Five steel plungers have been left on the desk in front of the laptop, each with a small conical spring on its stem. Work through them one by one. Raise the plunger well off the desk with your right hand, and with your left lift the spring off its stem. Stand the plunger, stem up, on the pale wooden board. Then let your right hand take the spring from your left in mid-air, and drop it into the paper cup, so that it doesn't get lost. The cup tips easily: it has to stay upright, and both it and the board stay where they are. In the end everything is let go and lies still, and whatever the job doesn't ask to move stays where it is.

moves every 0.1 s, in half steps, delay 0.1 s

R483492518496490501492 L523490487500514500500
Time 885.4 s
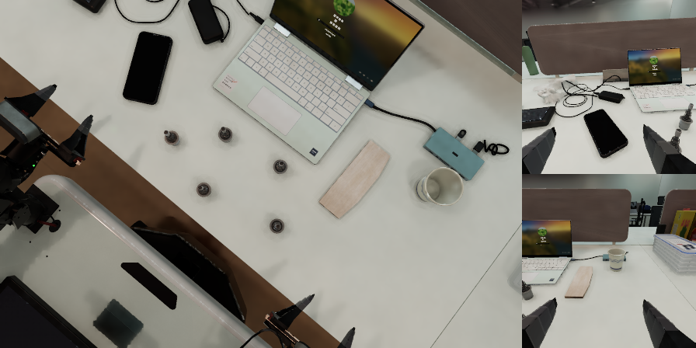C583 R532682213562504578578505438088 L411680307565503576576506435088

R468484537491480502492 L548480474500526500500
R458476547490474503486 L563468464500534497492
R459474549491474502490 L563460464504534495492
R458482550491474502486 L562464465504534495492
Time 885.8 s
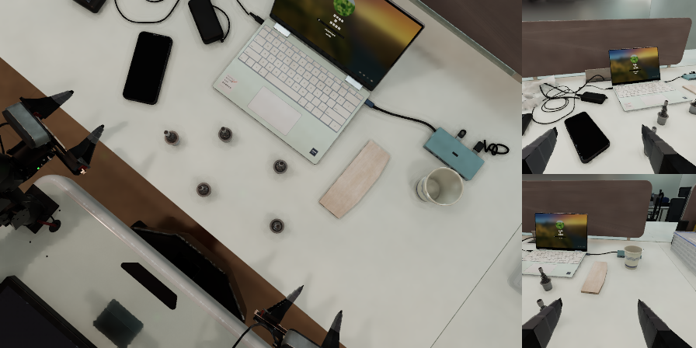C583 R526681219553511584585504447077 L418679303575506566566505425085

R458486550492476499491 L563466464504534495500
R459500549492476499486 L565468463504536495494
R462512546493476500491 L565468463502536493495
R466526541493474500487 L565472463502536493493
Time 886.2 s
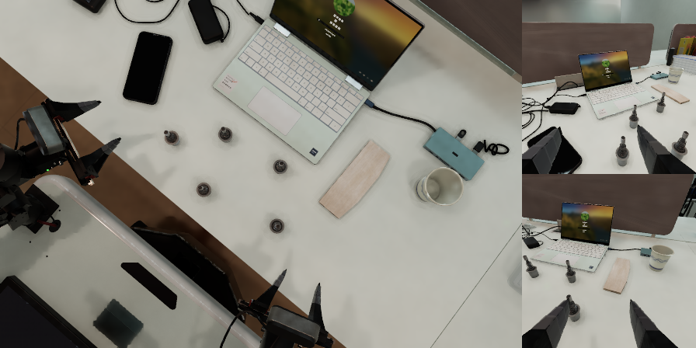C583 R517682230535520591593502464058 L431675296589506545545504411075

R466532538493470500491 L566474462502536493495
R468542534493470500495 L566476462502536493494
R470548530493470500500 L566478462502536493500
R475548527494470502500 L565480460502536493494
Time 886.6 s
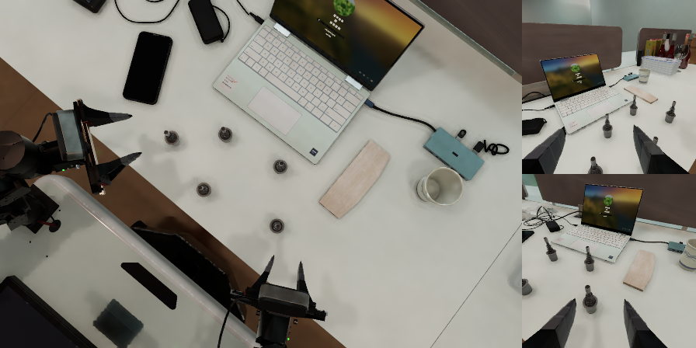C583 R511691236518528594598503481048 L444674289597506523523503403067

R477548525494470502500 L565482460502536493495
R483524518499480498500 L565484460502536493493
R492500509505490496500 L564486461502536493500
R498490504505498496500 L562488460502536493494
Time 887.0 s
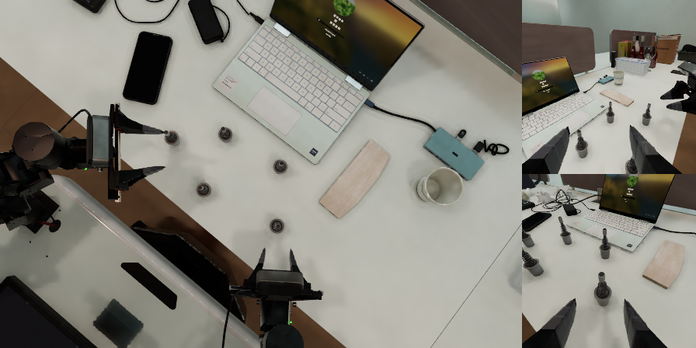C583 R507700240504533594600504495048 L457673282600505500500502400059

R498496501 L562488460502536493500
L562492460501536494494
L562496460501536494500
L562500460501536494494
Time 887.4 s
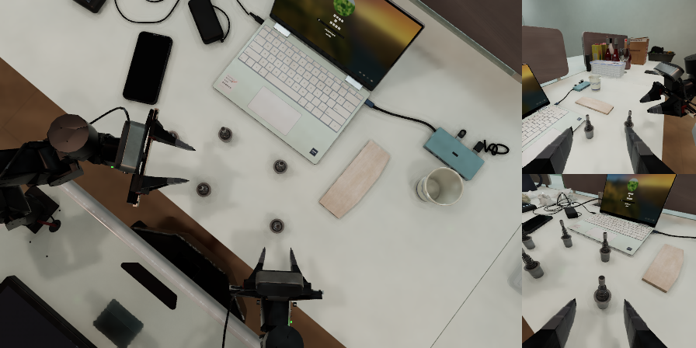C583 R507699240504532595600504495048 L469673275597503477477502403052

L561502461502536496495
L561506461500536497493
L558510461500536497495
L533506474500522497500
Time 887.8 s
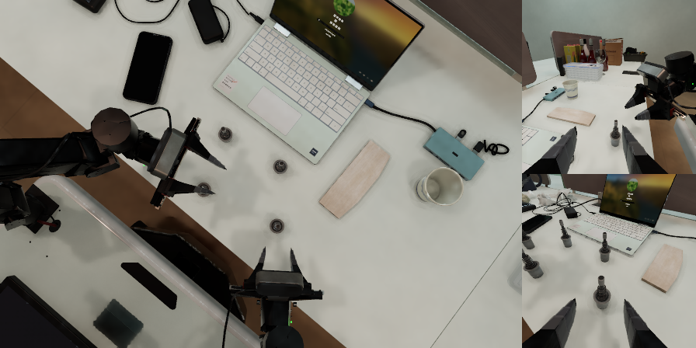C583 R507699240504532595600503495048 L482675268590502456456501410044

L529504478500520497500
L533504477501522494500
L536510478500522497500
L519504485500514497500
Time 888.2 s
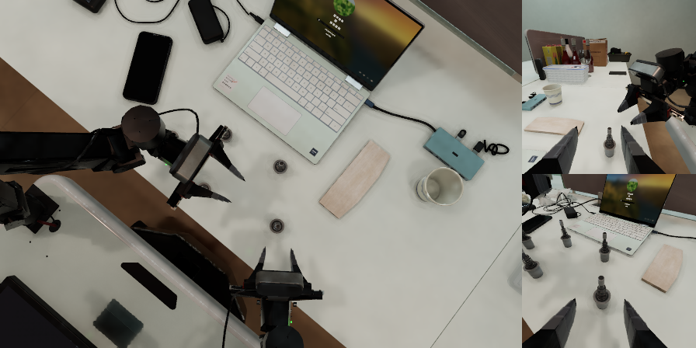C583 R507699240504532595600503495048 L489678264583501444444502417043

L516502488500510497492
L517504487500510497492
L519504488500510500500
L516502491500510500500
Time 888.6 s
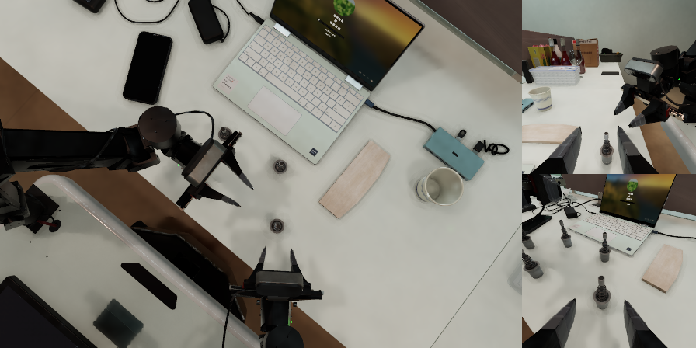C583 R507699240504532595600503495048 L492679262578500438438502422035

L512502493500510500500
L511506491500508500500
L511504491500508500500
L511504491500508500500
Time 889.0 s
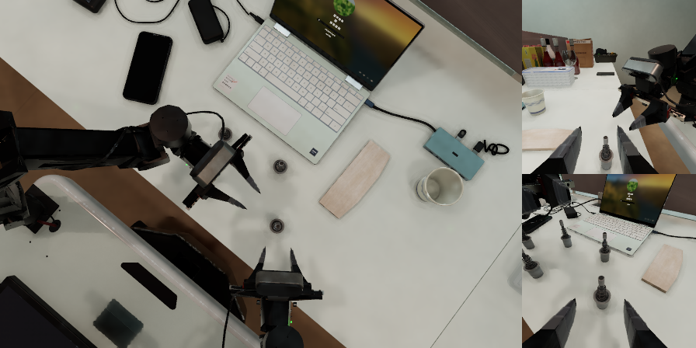C583 R507699240504532595600503495048 L495680260575500433433502426035

L506502495
hold
hold
hold
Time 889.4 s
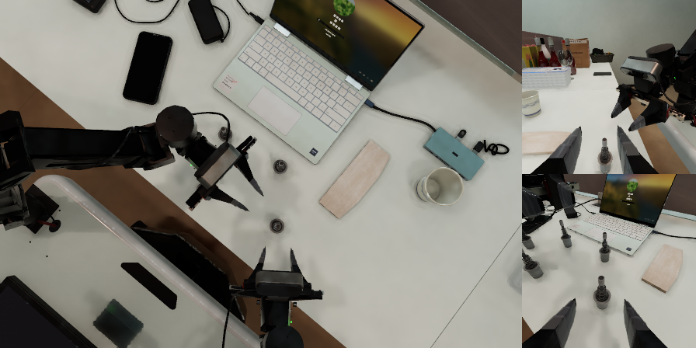C583 R507699240504532595600503495048 L496680259573500431431502427035

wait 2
R500522513
R501546527500498500500
R502552536
R503542540510500497500
R502536539510500497500
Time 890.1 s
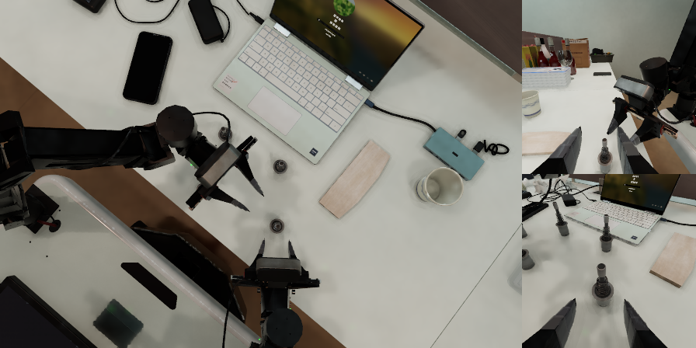C583 R507710244502536593600504496048 L496680259573500431431502427035

R505532539510502497500
R503526533509502498500
R502524526507502500500
R502514519506500501500
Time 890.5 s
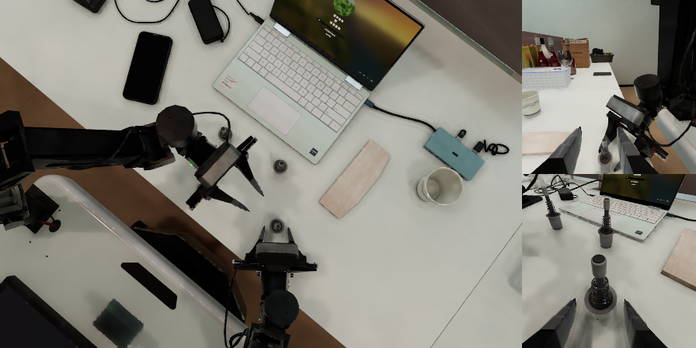C583 R507718250503534594600502496048 L496680259573500431431502427035

R501510512
R501504504503500500491
R500502500501502502491
R499498498501502502460
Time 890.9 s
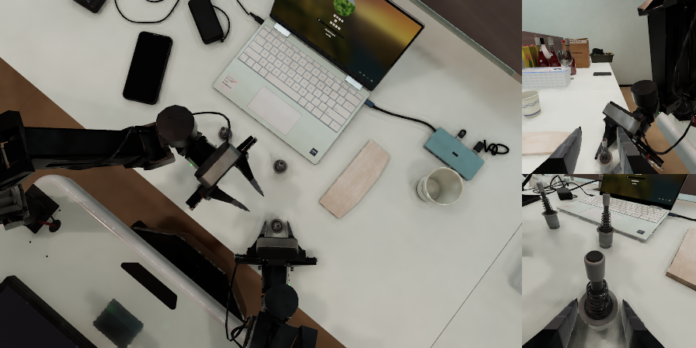C583 R507720253503533594600502496042 L496680259573500431431502427035

R499498498501500502460
R500472497501500502474
R499448498501500502475
R498426501503500500475 L510498490
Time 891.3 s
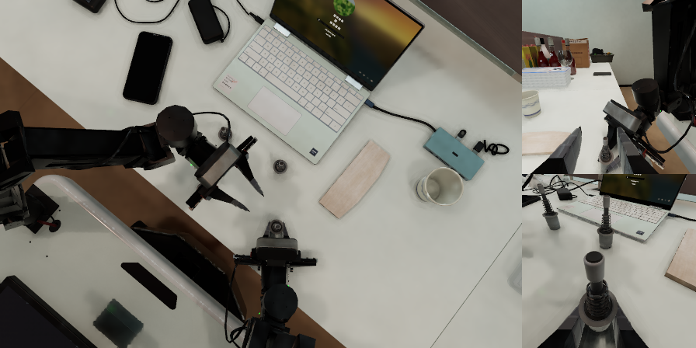C583 R507717253503533594600502496026 L496680259573500431431502427035

R499428498500500503475 L521498479
R499430498 L525498473
R499436498 L526500478502498499500
R500444500 L524500482
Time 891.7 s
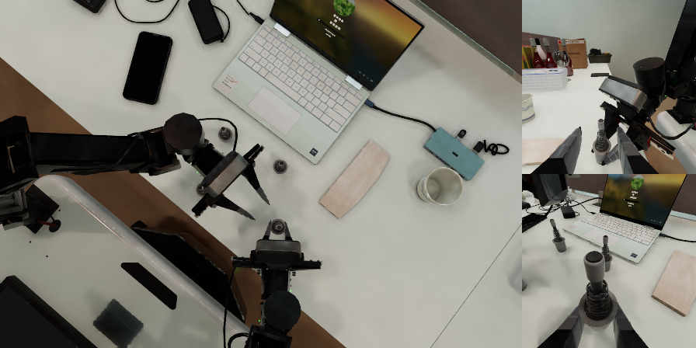C583 R507703253503531595600502496026 L500680255571500430430502429035

R500452500 L522500486
R500456500 L518498491
R501462502 L515498493
R500476503 L516500491
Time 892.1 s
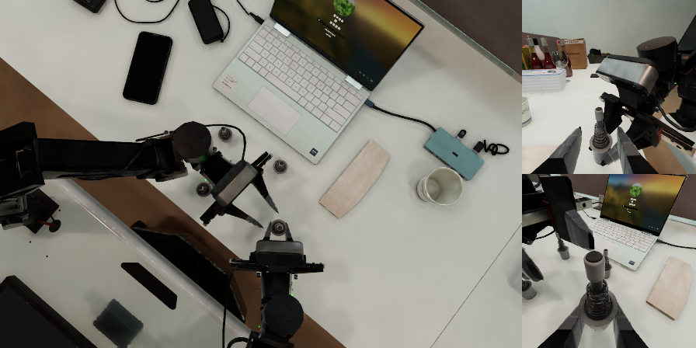C583 R507696252503533594600503496026 L503680252571500430430503429035

R498484504 L516500491
R499488506 L514500489
R502484506506500498490 L514500492
R502482506507500500490 L514500492
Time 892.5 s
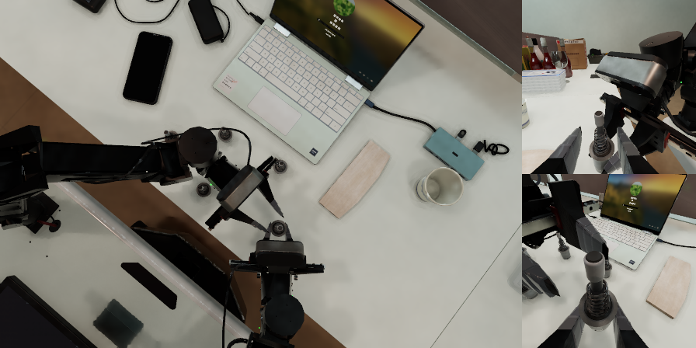C583 R507695252503535594600503496026 L506680249571500430430503429035

R502484506507500500490 L514500492
R501484504 L512498493
R500490503 L509500498
R500494503 L504500502
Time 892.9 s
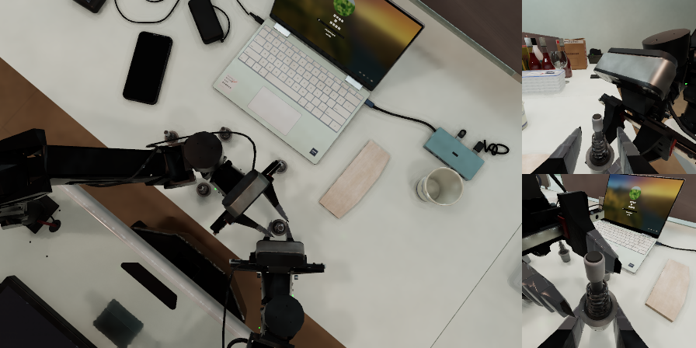C583 R507693253503533595600503496026 L508680248571500430430503429035

hold
hold
hold
hold
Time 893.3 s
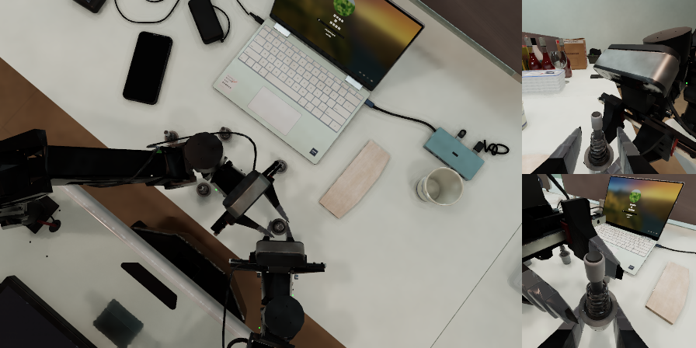C583 R507692253503532595600503496026 L508680247571500430430503429035

hold
hold
hold
hold
L500498500499500498473
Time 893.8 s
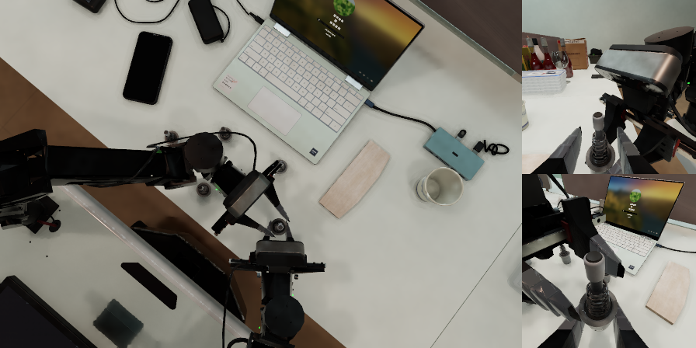C583 R507692253503532595600503496026 L508680248572500431431503428035

L500498500499500498473
L500500500500500500485
L500502500500500500495
L500502500498500501495
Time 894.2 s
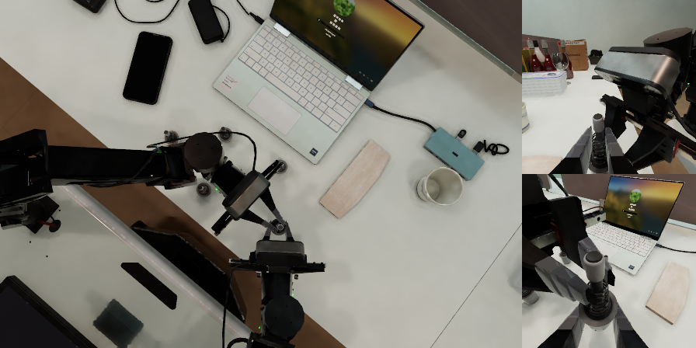C583 R507692253503532595600503496026 L508679248572500431431504428013

L500502500498500501495
L500494500500500500504
L500488500
L500482500
L500474500
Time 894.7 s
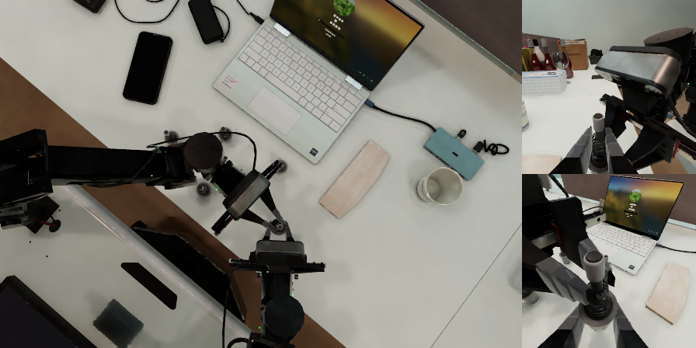C583 R507692253503532595600503496026 L508679248572500431431503428013

L500466500
L500464500
L500458500
R499504498 L500446500
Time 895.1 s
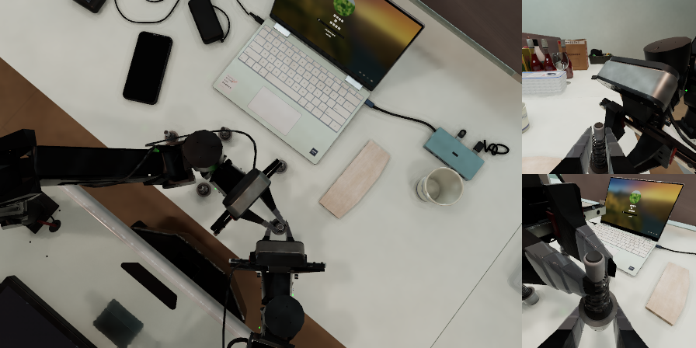C583 R507692253503531595600503496026 L508676248572501431431502428013

R499504498 L500438500
R500504497 L499440498
L487460510
L479482521
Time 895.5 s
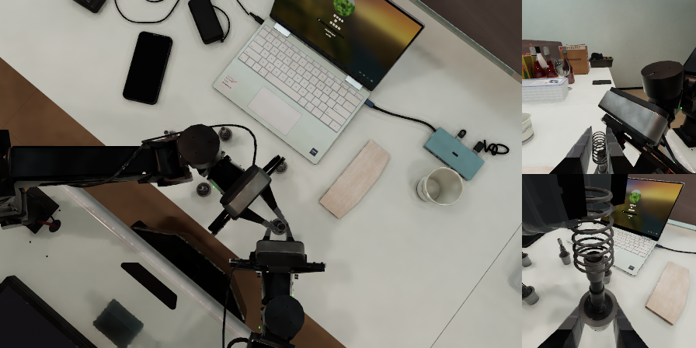C583 R507692253503531595600503496026 L508666248572500431431503428013

R523508513 L475496529
R545514529 L477496535
R558514539502504499490 L485492537500498497500
R556506543505504496490 L494494538
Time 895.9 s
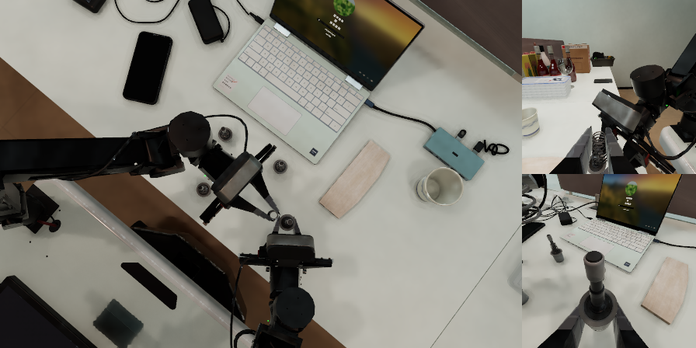C583 R512696256504534594600505494026 L504666254573500432432502427013

R556508543505506496490 L508496537500492497500
R557508542505506496490 L518498537500488497500
R559510541505506496490 L527500532502486499500
R559510541503506498490 L530500533502484499500
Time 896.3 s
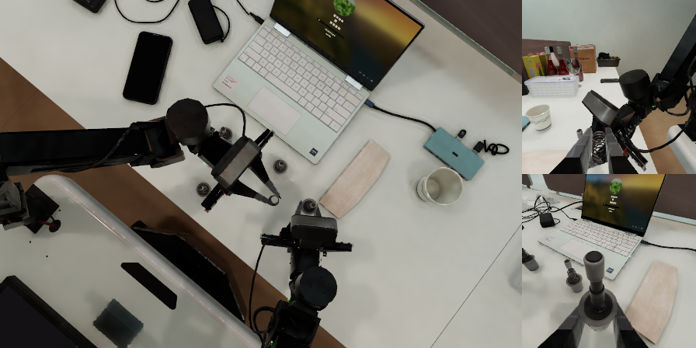C583 R524699263509533594599504489026 L506666260576500435435503424013

R557510542503508498490 L532502531500482500500
R556512540503508498490 L533504533500482500500
R559512541502508496490 L533504533499482498500
R562512538502510496490 L533502533499484498500
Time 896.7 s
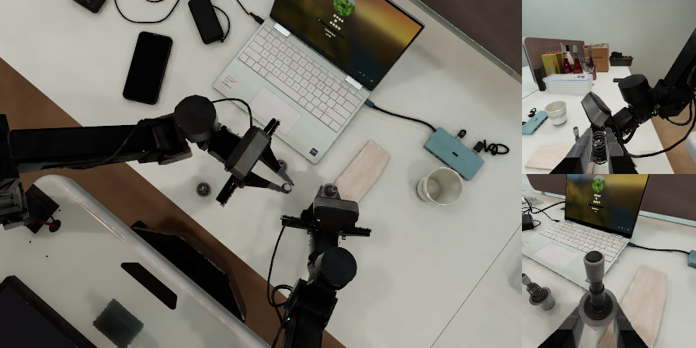C583 R535703271514533593599504484026 L512667265583500444444503417013

R562512538503510498490 L533500533500484497500
R562514538502510499490 L533498533500484497500
R562514538502510499490 L533500533502482499500
R560514539502510499490 L533502533500482500500
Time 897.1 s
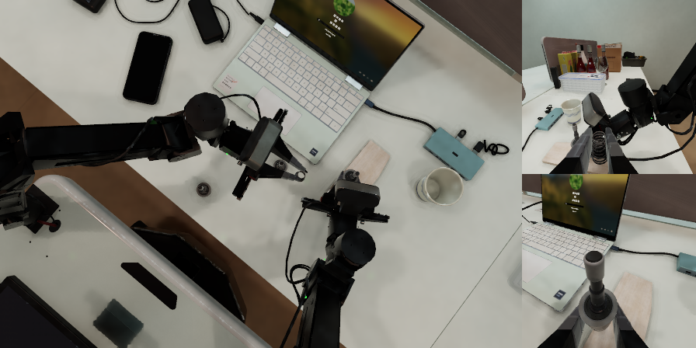C583 R546706279519532593598503478026 L518669271588500453453503412013

R555518536500510500490 L530502530500484500500
R546516530500508500490 L524502525500488500500
R537512525500506500490 L520500520500490500500
R523508513 L513498513500494500500
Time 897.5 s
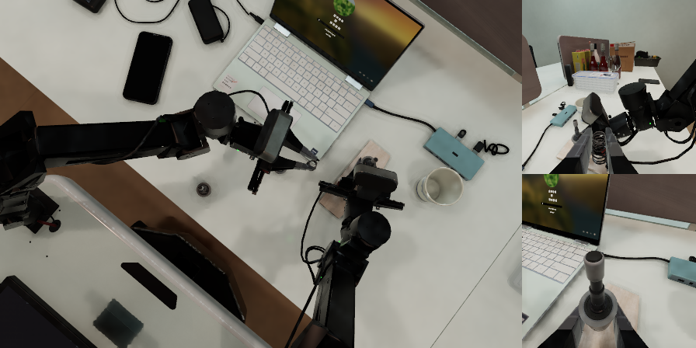C583 R556709285524532592596503474026 L523670276592500461461503408013

R519506511 L511498511500494500500
R518504514 L510496510500494497500
R517506515500502500490 L510496510
R514504512 L509496508500496497500
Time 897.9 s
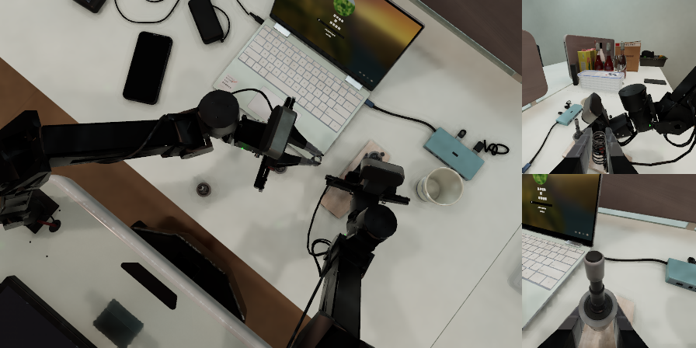C583 R559711288525532591596503472026 L525671278593500464464503407013

R513504510 L508492507
R514504512500504500490 L509492508500496497500
R514504512 L508492507
R512504509 L508494507500496500500
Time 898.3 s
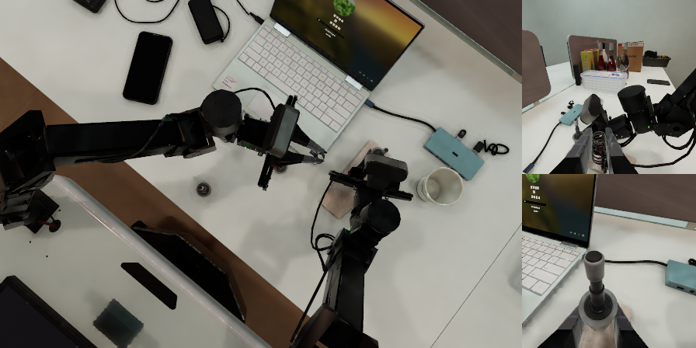C583 R561712290526532591596503471026 L526671279594500466466503406013

R506500505 L505494504
R504498502 L502496503
L501496502
L501496502
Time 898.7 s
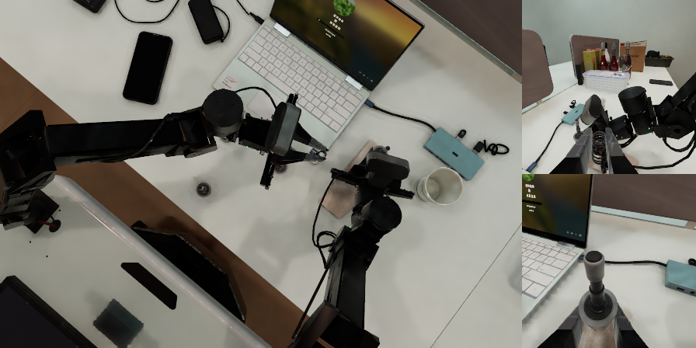C583 R562712291527532591596503471026 L527671280595500468468503405013

L500496500
L502496499
L500496500
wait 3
R504510505
R506520508
R506526508
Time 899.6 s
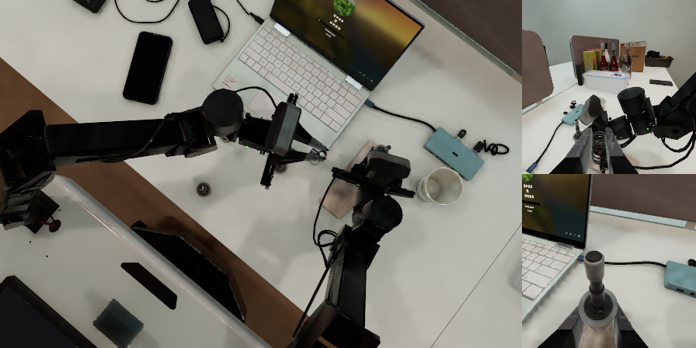C583 R563713291527532591596503471026 L527670280595500468468503405013

R506522508
R505512506
R502508503
L512500496
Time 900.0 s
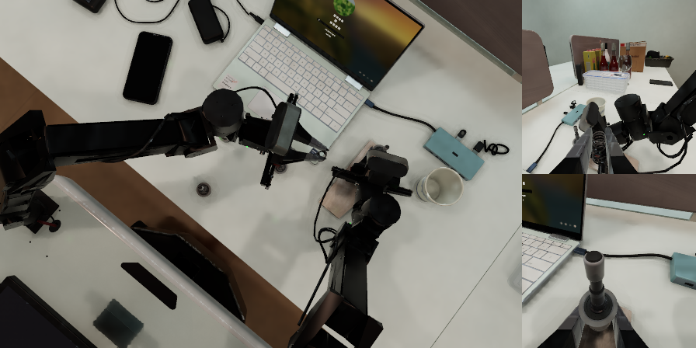C583 R564718292527533590595503470026 L527670280595500468468503405013

L524502492
R500496500502500499517 L533506490
R500496500502500499517 L534512489
R494478482502500499515 L533512490
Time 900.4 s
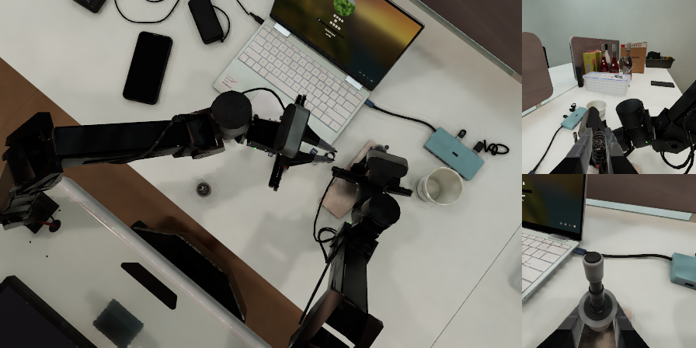C583 R564718292527532591596503471033 L531670279595499468468504405013

R486466463 L534512492
R479450456501492502500 L534512492
R473448455504484502500 L534514489
R467458457508472501500 L533514490
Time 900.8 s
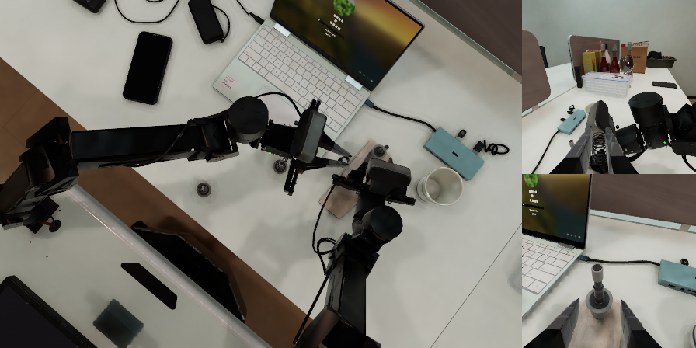C583 R562709287526529592596503472041 L537671277595499468468504405013

R465462464511464501500 L533514490
R463458468516458501500 L533516490
R458454469517456499500 L533516490
R457454470517456499500 L533518490
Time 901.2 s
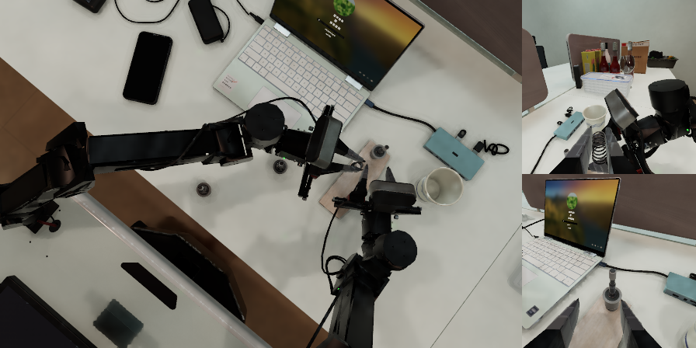C583 R558702281509522597599506489041 L543672275595499468468504405013

R457454473517458499500 L531518491500500500500
R469474483510472500500 L518514494
R471476489508474501500 L506508498
R474474492507474502500
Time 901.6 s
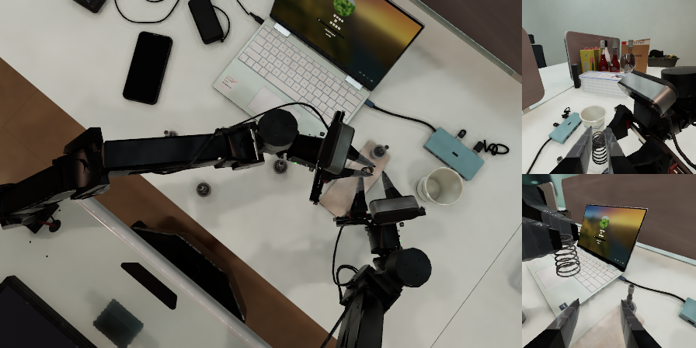C583 R552693277485510598599504515041 L548675273595500468468504405013

R474468492510474503500
R481484495505484504500
R484488499502486503500
R488492504502486503500
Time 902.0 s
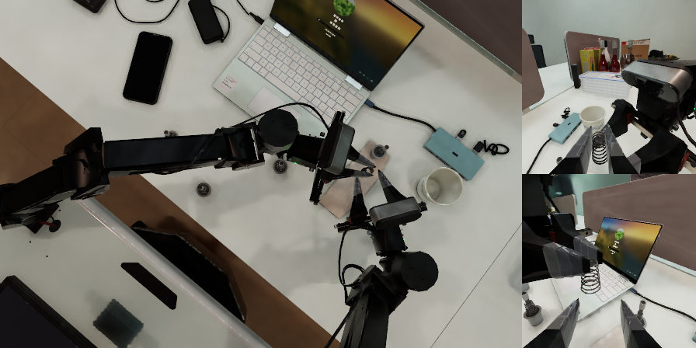C583 R548687276473504596596502527041 L548675273595500468468504405013

R488492504502486503500
R488498504501488504500
R489496506501488504500
R489496506501488504500
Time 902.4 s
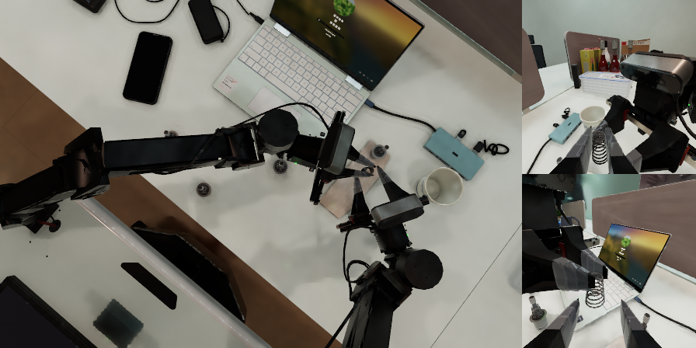C583 R547683277466501594594501534041 L548675273595500468468504405013

R488496504501488504500
R491502502499492506500
R494506502498496504500
R496510501
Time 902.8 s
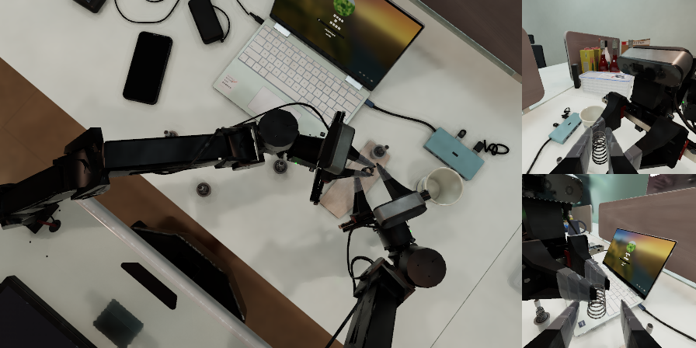C583 R546682278461498592592500539041 L548675273595500468468504405013

R497510500
R497510500
R497510500
R497508500
R497506500
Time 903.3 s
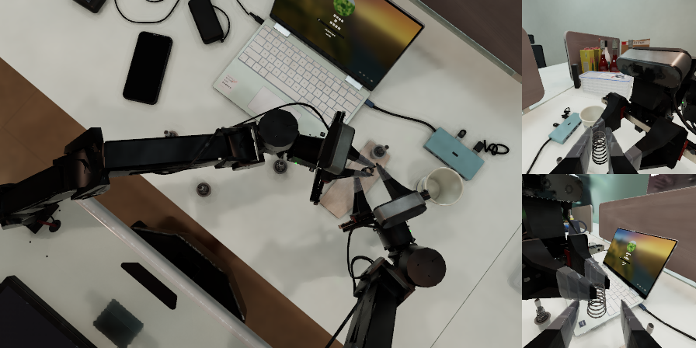C583 R546682278461498592592501539041 L548675273595500468468504405013

R497504500
hold
hold
hold
